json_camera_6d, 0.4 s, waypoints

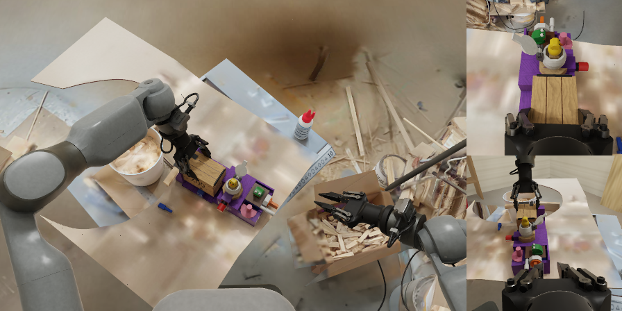R 227 114 980, -70 -18 69, 55 -74 37, 25. L -88 42 1109, 40 62 68, -51 76 -40, 71. Camera 1113, 1 -44 -90
{"right": {"position": [0.227, 0.114, 0.980], "rotation": [-0.444, -0.644, -0.623, 0.553, -0.744, 0.375], "gripper": 0.025}, "left": {"position": [-0.088, 0.042, 1.109], "rotation": [0.762, 0.189, -0.620, -0.512, 0.763, -0.395], "gripper": 0.071}}

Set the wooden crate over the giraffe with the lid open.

{"right": {"position": [0.227, 0.114, 0.980], "rotation": [-0.445, -0.644, -0.622, 0.555, -0.744, 0.373], "gripper": 0.025}, "left": {"position": [-0.087, 0.042, 1.114], "rotation": [0.761, 0.191, -0.620, -0.514, 0.761, -0.397], "gripper": 0.030}}
